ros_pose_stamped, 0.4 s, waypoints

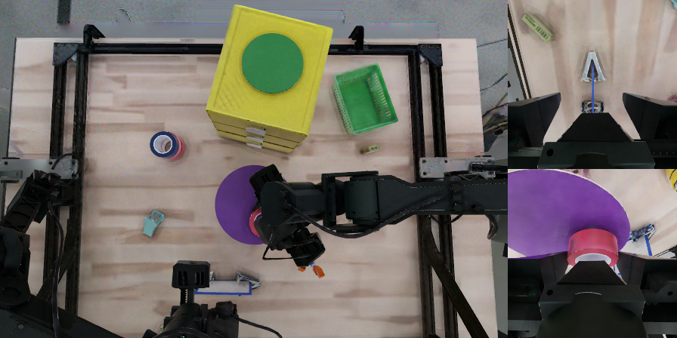R -61 -28 129, -29 53 -80, -87 -49 -1, 58. L -218 109 127, 0 1 -100, 100 -3 0, 78. Camera 1 3 699, 8 -2 -100, 0 -100 2
right_pose: {position: {x: -0.0613, y: -0.0277, z: 0.1292}, orientation: {x: -0.820, y: 0.478, z: 0.270, w: 0.163}}
right_gripper: {position: 0.0580}
left_pose: {position: {x: -0.2181, y: 0.1087, z: 0.1268}, orientation: {x: -0.717, y: -0.697, z: -0.003, w: 0.002}}
left_gripper: {position: 0.0785}

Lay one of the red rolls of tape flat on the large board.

right_pose: {position: {x: -0.0611, y: -0.0278, z: 0.1228}, orientation: {x: -0.821, y: 0.477, z: 0.267, w: 0.165}}
right_gripper: {position: 0.0724}
left_pose: {position: {x: -0.2182, y: 0.1088, z: 0.1270}, orientation: {x: -0.717, y: -0.697, z: -0.003, w: 0.001}}
left_gripper: {position: 0.0789}
